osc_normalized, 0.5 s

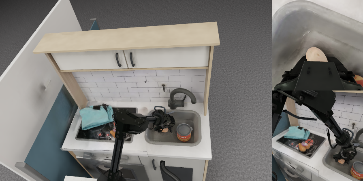R 326 -152 -44, 32 14 -94, 37 -93 -1, 37. Camera -210 -242 855, 64 21 -74, 11 -98 -18

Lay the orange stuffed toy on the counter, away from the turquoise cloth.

[0.003, -0.006, 0.002, -0.004, -0.005, 0.005, -0.98]
